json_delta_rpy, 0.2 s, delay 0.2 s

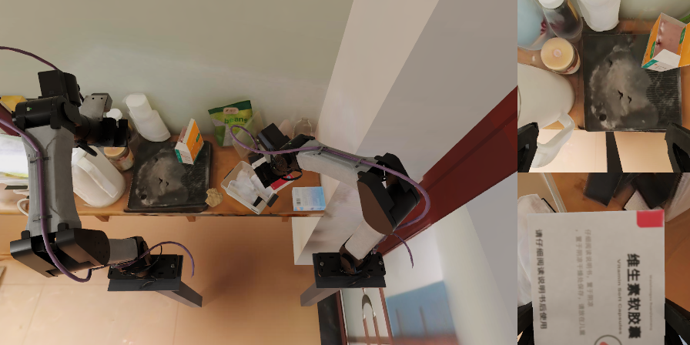R 280 -83 114, 31 15 -94, 54 -84 4, 79. L 274 356 316, 47 1 -88, 2 -100 0, 90. Camera -184 -23 922, 50 -1 -87, -1 -100 1

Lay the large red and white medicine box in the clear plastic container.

{"right": {"position": {"x": -6.0, "y": 18.3, "z": -15.6}, "rotation": {"roll": 0.9, "pitch": -0.2, "yaw": 5.5}, "grip": 0.42}}
